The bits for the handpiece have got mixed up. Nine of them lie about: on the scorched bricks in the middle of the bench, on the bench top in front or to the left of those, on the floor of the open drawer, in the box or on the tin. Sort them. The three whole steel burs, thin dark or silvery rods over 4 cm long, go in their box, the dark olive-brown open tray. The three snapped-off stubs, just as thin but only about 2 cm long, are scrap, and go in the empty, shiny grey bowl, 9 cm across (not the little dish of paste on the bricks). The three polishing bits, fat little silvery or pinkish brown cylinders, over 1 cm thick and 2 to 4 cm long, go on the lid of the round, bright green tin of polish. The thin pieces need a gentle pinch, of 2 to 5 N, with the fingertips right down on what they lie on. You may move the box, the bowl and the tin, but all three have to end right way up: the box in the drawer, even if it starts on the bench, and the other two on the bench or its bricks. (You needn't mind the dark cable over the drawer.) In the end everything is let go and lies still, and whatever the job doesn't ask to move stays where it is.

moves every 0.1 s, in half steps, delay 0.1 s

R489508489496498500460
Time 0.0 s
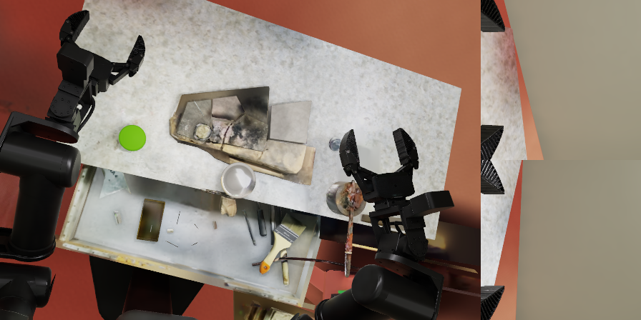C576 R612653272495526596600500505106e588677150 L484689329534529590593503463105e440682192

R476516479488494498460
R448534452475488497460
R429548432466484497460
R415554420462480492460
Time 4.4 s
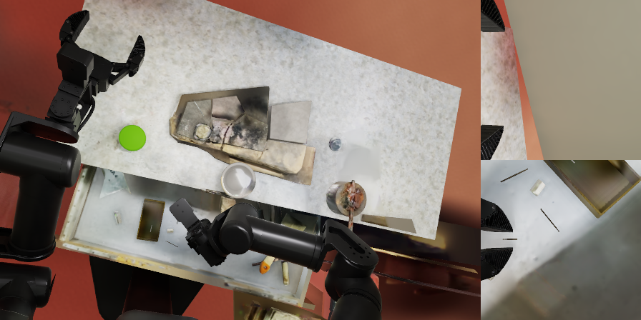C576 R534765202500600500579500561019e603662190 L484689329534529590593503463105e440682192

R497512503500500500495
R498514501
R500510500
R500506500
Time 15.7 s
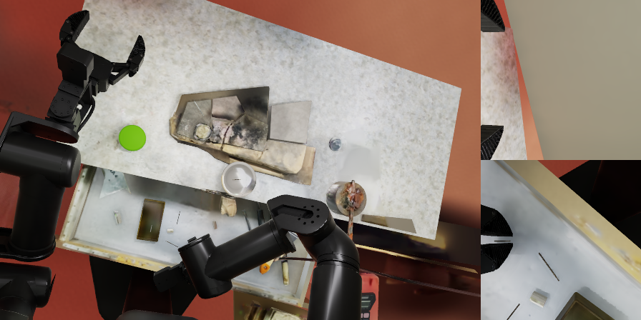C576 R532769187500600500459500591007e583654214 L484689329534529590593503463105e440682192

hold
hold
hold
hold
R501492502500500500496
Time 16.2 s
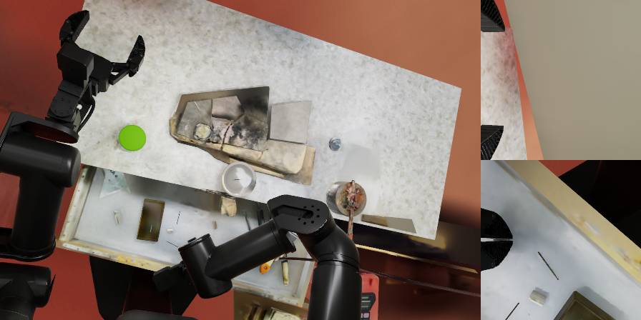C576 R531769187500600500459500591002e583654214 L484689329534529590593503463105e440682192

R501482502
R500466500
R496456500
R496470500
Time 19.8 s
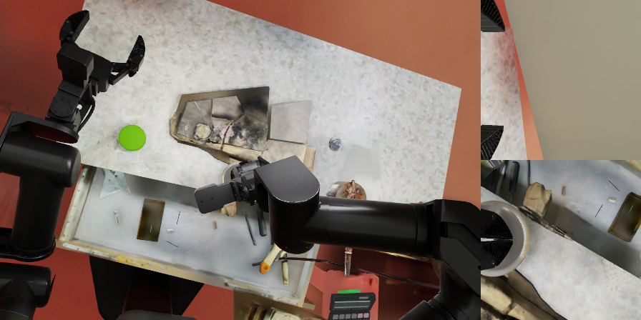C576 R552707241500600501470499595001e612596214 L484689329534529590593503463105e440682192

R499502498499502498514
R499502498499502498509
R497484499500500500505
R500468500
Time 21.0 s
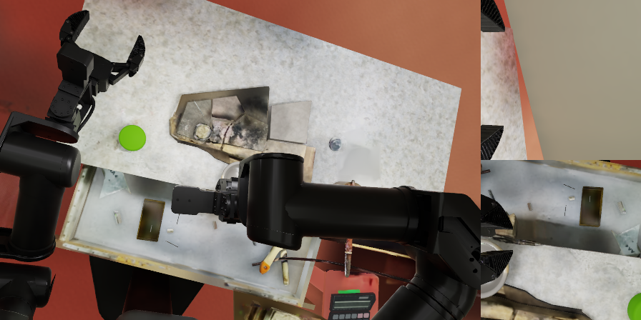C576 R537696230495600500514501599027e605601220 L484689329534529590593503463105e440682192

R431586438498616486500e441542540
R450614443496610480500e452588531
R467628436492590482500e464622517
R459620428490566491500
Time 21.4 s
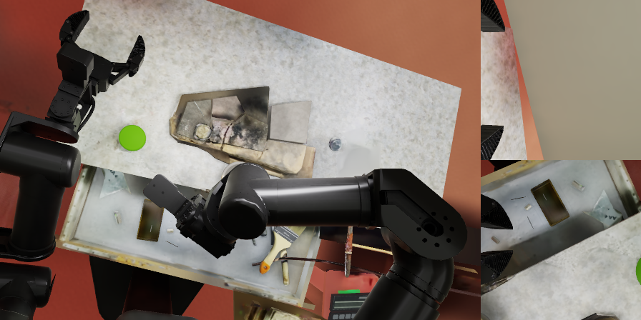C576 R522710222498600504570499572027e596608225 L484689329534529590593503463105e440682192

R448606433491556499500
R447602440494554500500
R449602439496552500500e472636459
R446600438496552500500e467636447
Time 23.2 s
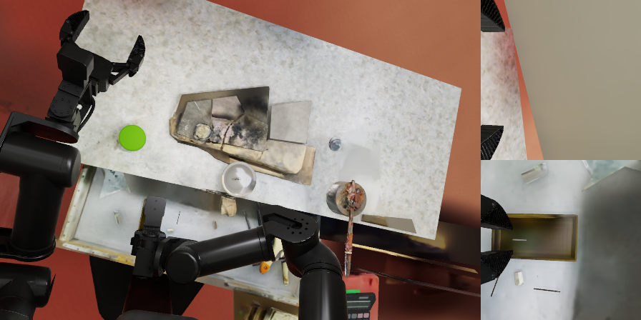C576 R499760200500600500599500484025e578665205 L484689329534529590593503463105e440682192

R502502514500502500495
R499508509500502500495
R499512503500500500495
R497514499500498500495e500512485
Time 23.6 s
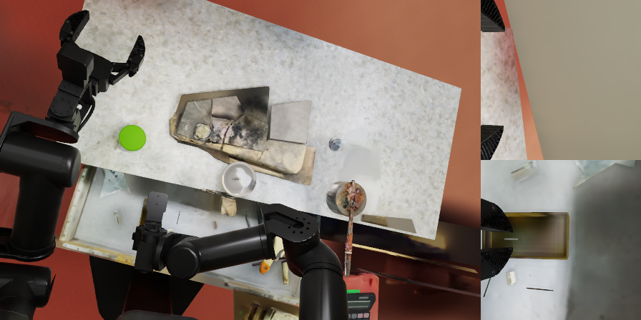C576 R499761202500600500598500483019e578665205 L484689329534529590593503463105e440682192

R496514495500498500495e499514483
R500516496498502501495
R499516498500500500495
R500516500
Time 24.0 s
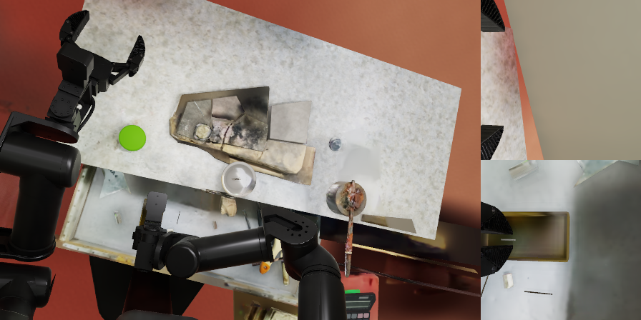C576 R499764202500600500599500483013e578667203 L484689329534529590593503463105e440682192

R497516497
R498516494
R498510494e500510485
R498506494e502510484
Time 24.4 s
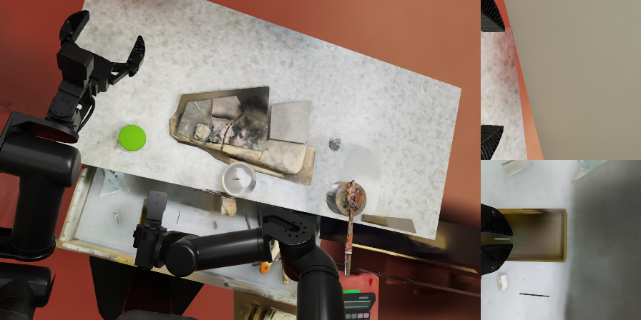C576 R499766202500600501599500483010e577668202 L484689329534529590593503463105e440682192

R498504496
hold
R500504500
R499504498
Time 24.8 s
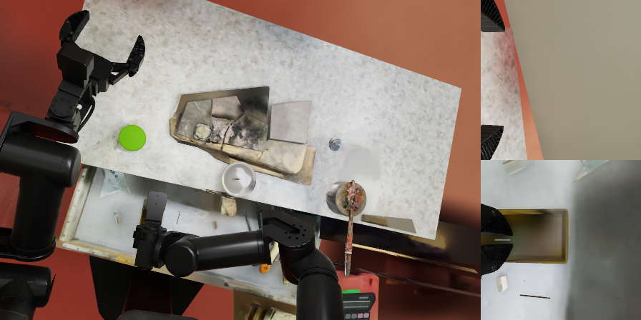C576 R499767202500600500599500483010e577669200 L484689329534529590593503463105e440682192

R497504499
R497504497
R500500500
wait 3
R500502500
R500504500
R500504500500500500495
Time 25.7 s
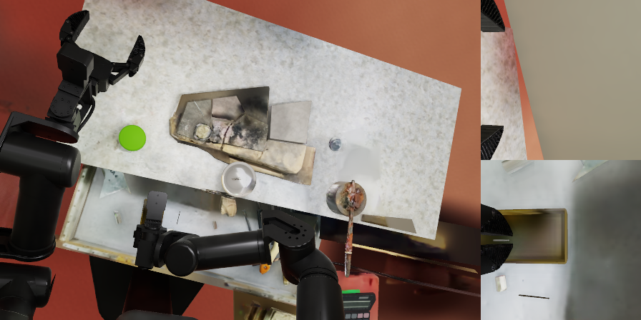C576 R499768202500600500599500484010e577669200 L484689329534529590593503463105e440682192

R500502500500500500495
R502502499499500498495
hold
hold
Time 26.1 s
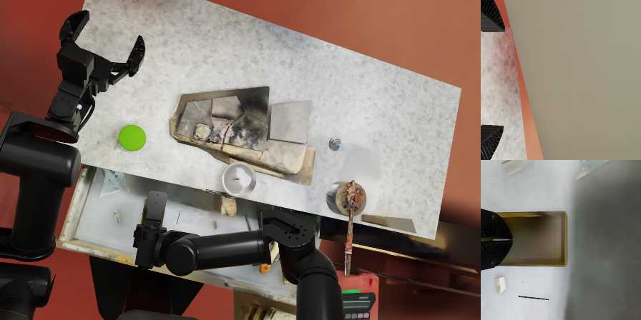C576 R499768202500600500599500484001e577669200 L484689329534529590593503463105e440682192

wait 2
R502492499
R502482499
R498462501
R496448502e518496497
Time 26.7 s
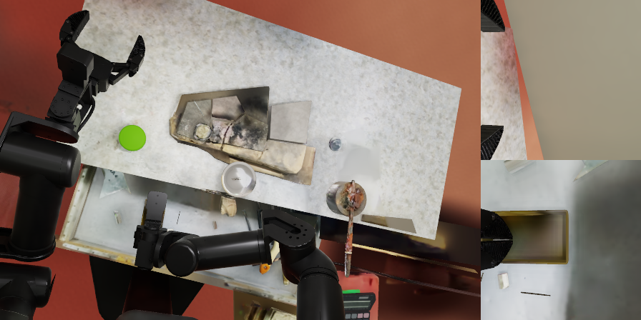C576 R500766202501600500599499484001e578668200 L484689329534529590593503463105e440682192

R494464502e513500495
R494486500
R497496499
R497496499
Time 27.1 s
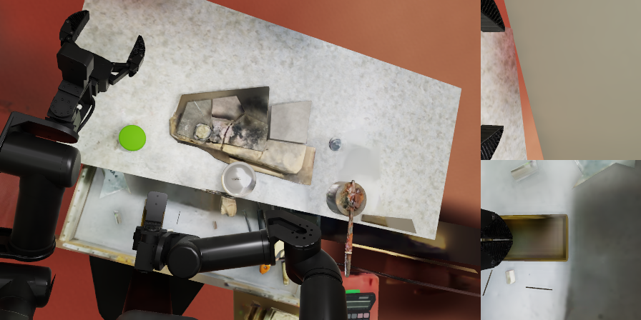C576 R499760202501600500599499484001e580668200 L484689329534529590593503463105e440682192

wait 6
R503486503500498500500
R507470506500496500500
R524436521501484502500
R537412532501474502500
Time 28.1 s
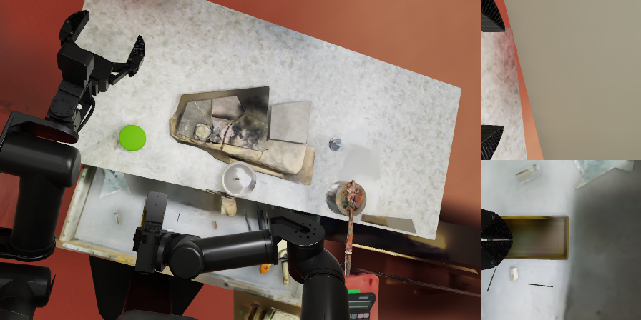C576 R501756202501600499599499487001e582665202 L484689329534529590593503463105e440682192

R551396550503468501500
R557390554504462500500
R563390558504460500500
R561390559504460500500e557378550
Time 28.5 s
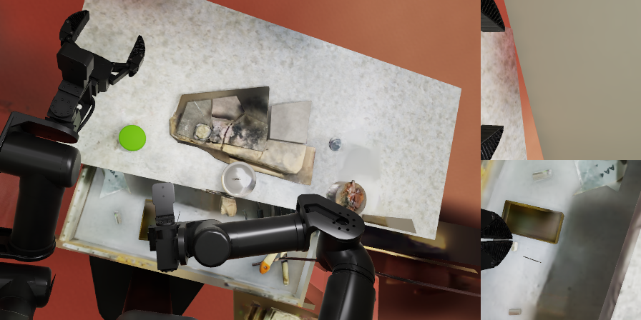C576 R511736209501600499599500512001e594651210 L484689329534529590593503463105e440682192

R562390561504462500500e551368544
R564390560504460500500
R564390560504460500500
R562388561504460500500
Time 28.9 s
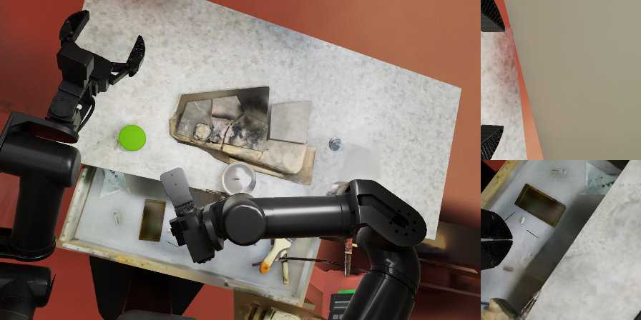C576 R523714218500600499592500540001e604628217 L484689329534529590593503463105e440682192

R564392560503460501500e530382499
R565396562503462501500e523390493
R577428572504454500500
R584460573504448500500
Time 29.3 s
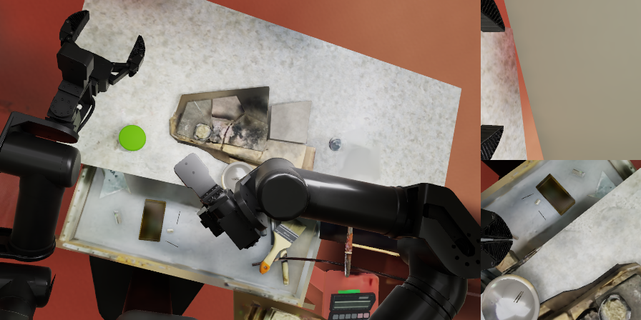C576 R536695228499600499575501567001e610609217 L484689329534529590593503463105e440682192

R578508563502456499500
R560540551500464500500
R533568523496476502500
R512574508497490503500
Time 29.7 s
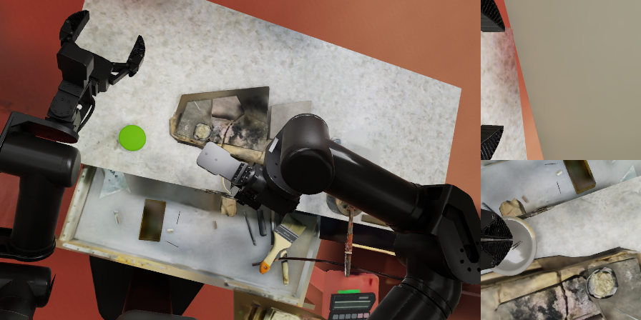C576 R551697241501600502550498586001e611613215 L484689329534529590593503463105e440682192

R498558494495496504500e501528493
R497534493e502500499
R501514497
R503506497
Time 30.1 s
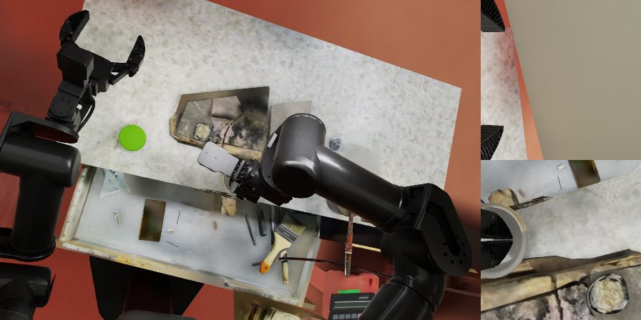C576 R552707241499600500548500588001e611621214 L484689329534529590593503463105e440682192

hold
hold
R501500497500500500509
R501500497500500500509
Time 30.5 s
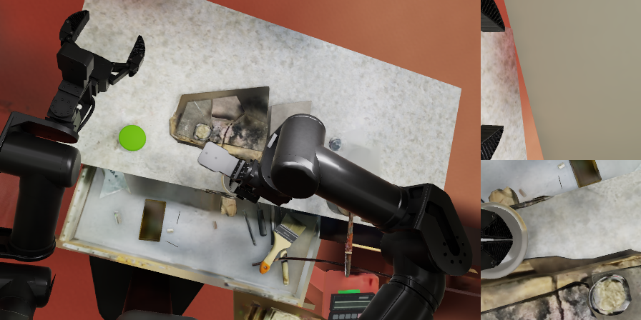C576 R552708241499600500548500588002e611620214 L484689329534529590593503463105e440682192

R501484497500500500507
R500468500e501442508
R494438496e502412510
R495414489
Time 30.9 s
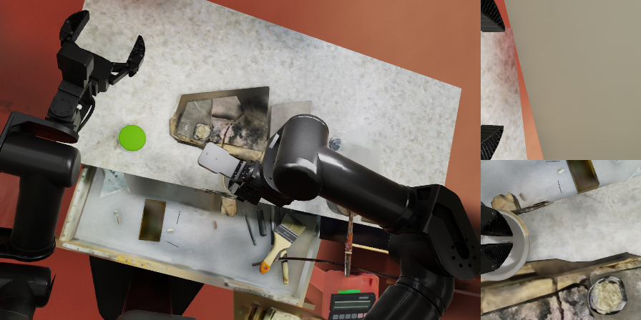C576 R551703240498600499548502588008e612615215 L484689329534529590593503463105e440682192

R476432462503500497519
R457460438504500498519
R450502410499498498514
R446524407499498498505e472482520
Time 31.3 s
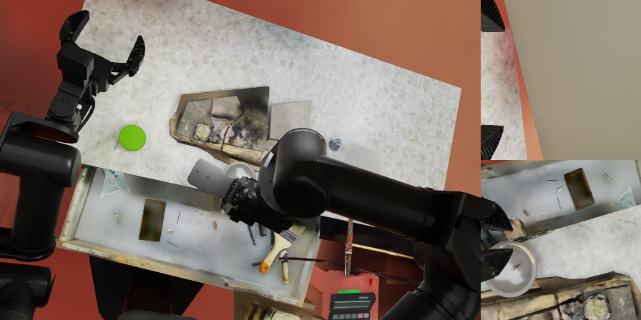C576 R544692230498600500549500587024e610602216 L484689329534529590593503463105e440682192

R449564409e465522530
R456590421
R461610421
R462612425
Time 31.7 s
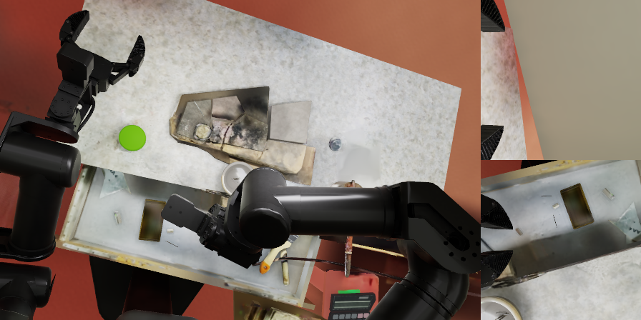C576 R534705216499600502549499587027e604607221 L484689329534529590593503463105e440682192

R464616428
R465618432
R466620434497502499500e461620484
R469618435e461620473
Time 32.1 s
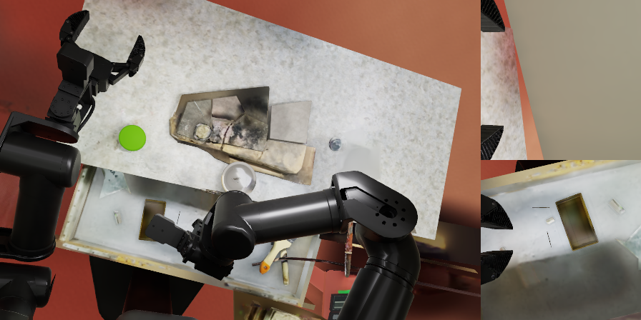C576 R526728204499600502548499588027e596627223 L484689329534529590593503463105e440682192

R465618432
R467614436
R473596444
R478580453e473576455
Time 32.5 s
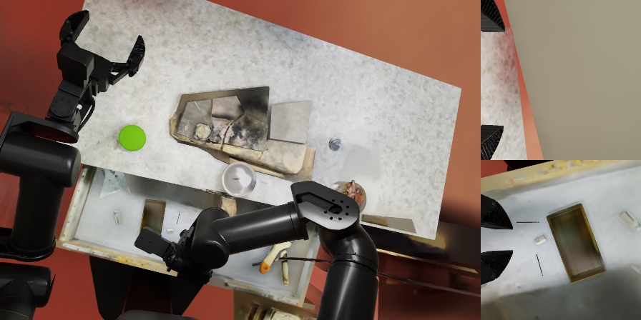C576 R520751194499600501549499587027e588647217 L484689329534529590593503463105e440682192

R485554469e487560458
R487534475
R492514492
R495504498
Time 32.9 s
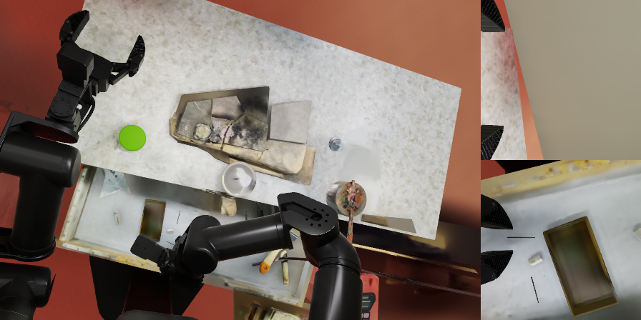C576 R517761188499600500549500587027e585657211 L484689329534529590593503463105e440682192

hold
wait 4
R491518504500500500495
R483534507499498498495
R487536505499498498495
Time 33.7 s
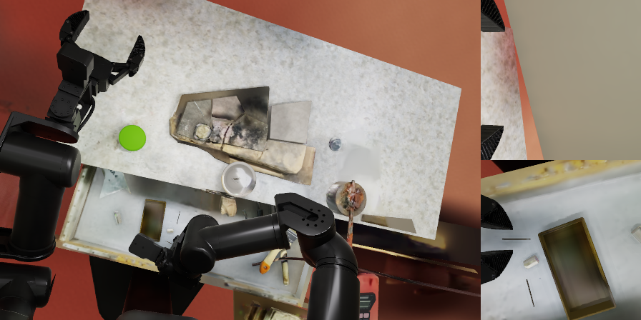C576 R515763189499600500549500587025e583658211 L484689329534529590593503463105e440682192

R494530500499498498495e493526477
R501522497499500498495e503526471
R500514494498502501495
R502508499500500500495
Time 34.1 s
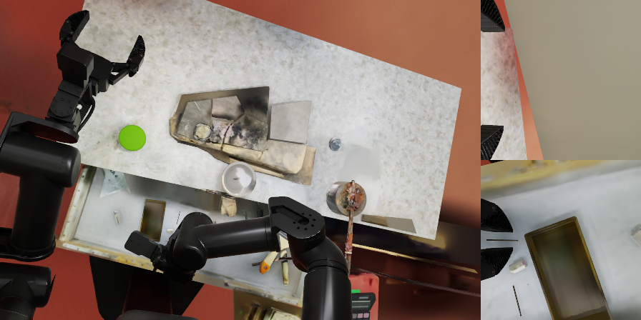C576 R513768189500600500548500588019e580662208 L484689329534529590593503463105e440682192

R504508500500500500495
R503506501500500500495e504510488
R503504501500500500495e504510488
R505504502501502497495
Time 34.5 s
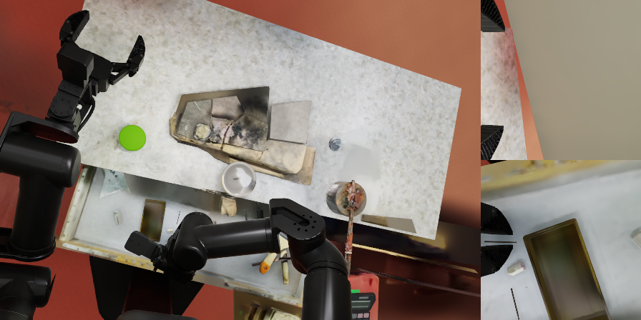C576 R513769189499600499548501588012e580663207 L484689329534529590593503463105e440682192

R505500502501502497495
R506500504502500499495
R506500504
R504500500
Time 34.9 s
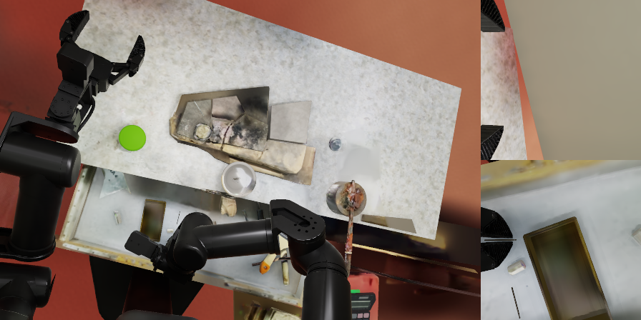C576 R513769189499600500548500588003e581663206 L484689329534529590593503463105e440682192

R504500500
R504502500
R504502500
R504490498499500498496
R502480499
R499466503
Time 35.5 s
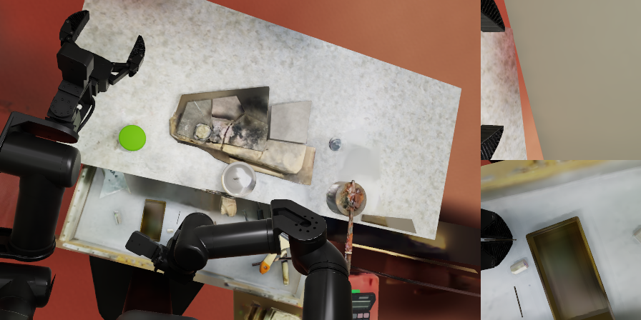C576 R514768189500600500548500588001e581663206 L484689329534529590593503463105e440682192

R500458504e520500490
R500472504e514504488
R496490500499502503509
hold
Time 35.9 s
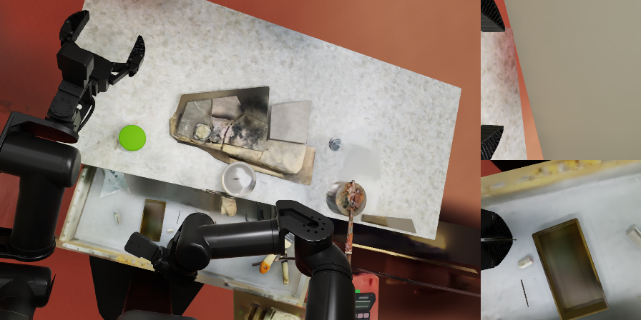C576 R514762189500600500548500588001e583663205 L484689329534529590593503463105e440682192

hold
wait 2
R495482504
R492462508
R475448539506498508500
